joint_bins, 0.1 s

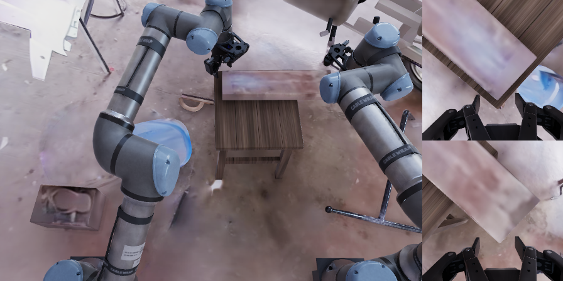R joints -77 -103 -92 -71 93 -31, 604 -410 433, 6 6 -100, 69 -72 -1, 66. L joints -112 -145 -23 -104 86 114, 704 -22 434, -7 -6 -100, -69 72 1, 66. Camera 0 3 1381, 41 1 -91, 1 -100 -1

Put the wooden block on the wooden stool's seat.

133 132 128 126 130 129 192 130 142 105 138 128 124 192
